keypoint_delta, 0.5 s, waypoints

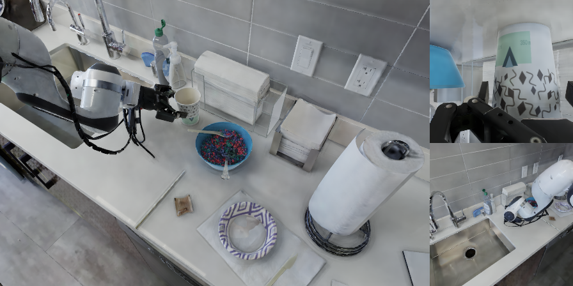R -102 656 684, 89 43 17, -19 0 98, 88. Camera 724, 0 78 62, 100 0 0

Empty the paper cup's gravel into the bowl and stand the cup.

R519502510499504495496507503
